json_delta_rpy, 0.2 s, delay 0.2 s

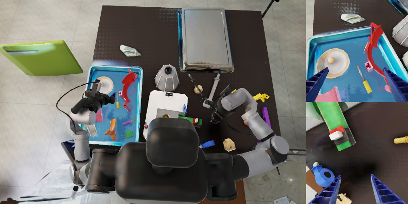R 325 -304 135, -2 20 -98, 88 -47 -11, 56. L 437 323 218, 79 -22 -58, -26 -97 1, 103. Camera -47 22 1341, 35 2 -94, 4 -100 -1

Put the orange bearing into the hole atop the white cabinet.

{"right": {"position": {"x": 1.7, "y": -27.8, "z": -3.0}, "rotation": {"roll": -1.2, "pitch": -0.6, "yaw": -5.8}}}
